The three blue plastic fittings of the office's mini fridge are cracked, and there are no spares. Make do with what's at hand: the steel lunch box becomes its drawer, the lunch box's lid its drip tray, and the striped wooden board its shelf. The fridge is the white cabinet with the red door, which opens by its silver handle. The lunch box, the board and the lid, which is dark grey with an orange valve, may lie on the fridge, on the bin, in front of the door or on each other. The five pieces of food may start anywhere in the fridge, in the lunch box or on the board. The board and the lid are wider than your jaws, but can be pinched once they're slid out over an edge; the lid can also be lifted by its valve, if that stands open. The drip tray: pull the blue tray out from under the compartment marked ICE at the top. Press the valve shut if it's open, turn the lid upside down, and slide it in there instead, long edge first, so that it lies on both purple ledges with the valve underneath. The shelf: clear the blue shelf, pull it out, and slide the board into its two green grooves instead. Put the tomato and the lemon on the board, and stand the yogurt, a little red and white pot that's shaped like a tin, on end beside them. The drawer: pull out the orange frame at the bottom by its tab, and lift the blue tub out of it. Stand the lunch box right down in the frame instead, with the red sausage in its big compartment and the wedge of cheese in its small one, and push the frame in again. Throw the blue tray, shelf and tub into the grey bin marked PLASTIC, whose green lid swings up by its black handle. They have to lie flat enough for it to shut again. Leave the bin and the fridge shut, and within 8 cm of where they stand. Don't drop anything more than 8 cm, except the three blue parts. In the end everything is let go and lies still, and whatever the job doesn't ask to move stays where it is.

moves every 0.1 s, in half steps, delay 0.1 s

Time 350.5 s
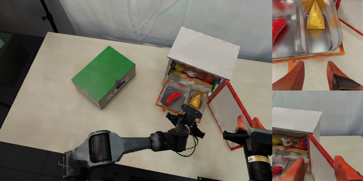C565 R593652303519530593598496481041 L558708320538575554584496446029

L503570528508480501500
L506570536510478498500
L517546554513486496500
L530518570517492491500
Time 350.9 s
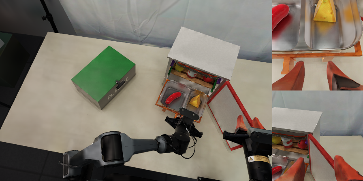C565 R593652303519530593598496481041 L559720324532573560589498455029

L532498574519496491500
L534494582519496491500
L535498588519498491500
L532498582517500491500
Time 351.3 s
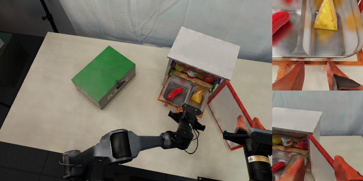C565 R593652303519530593598496481041 L564719335534565568590498457029

L532498584517500491500
L533496588519498491500
L529496576517498493500
L529496578517500493500
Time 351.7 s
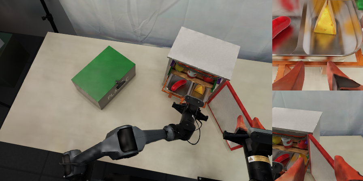C565 R593652303519530593598496481041 L570719347537557573590498456029

L526494575517500493500
L524494573517500493500
L515496552513500496500
L511496545512500496500
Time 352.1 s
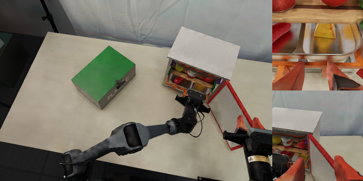C565 R593652303519530593598496481041 L575719356539550577590498456029

L511496541510500496500
L511494541509500494500
L508494537510498496500
L507494533508498497500
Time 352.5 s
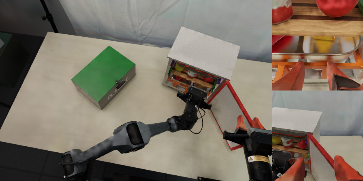C565 R593652303519530593598496481041 L577719361540546579590498456029

L505494530508500497500
L505496528506500499500
L505494528506500499500
L503494530506500499500
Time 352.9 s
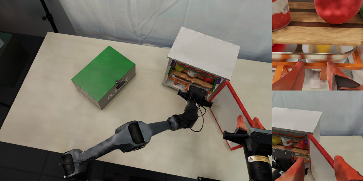C565 R593652303519530593598496481041 L579719364541543581590498456029

L500494522
L497496517
L494496515
L494496515
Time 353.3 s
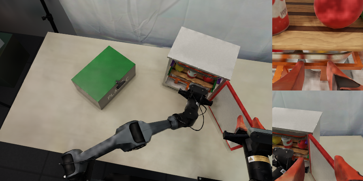C565 R593652303519530593598496481041 L579719365541542581590498456029

L494496515
L494496515
L494496513
L495496509
L497496507
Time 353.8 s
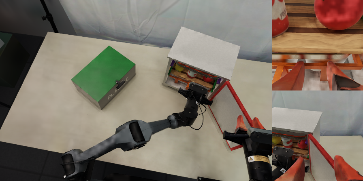C565 R593652303519530593598496481041 L579719366542542581589497455029

L497496505
L497496505
L496496503
L496498503
L498498502
L498498502
L498496502
L496498503
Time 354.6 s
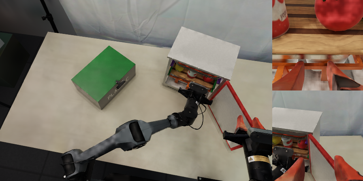C565 R593652303519530593598496481041 L579719366542542581589498455029

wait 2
R514504522488504504495 L484490476
R528508544475508506495 L470484450
R526512544473508508492 L475484445500498500500
R528522544471508509494 L475472445
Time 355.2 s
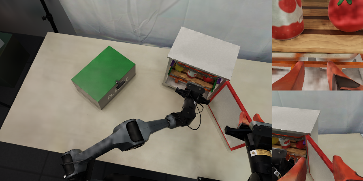C565 R596651308521538590598497479033 L573716365538541583591499459029

R530528546469508509500 L471460446
R534528547469510509500 L464454451496504501500
R536532547467510511500 L458450456
R538536546468510513500 L453450461496504503500
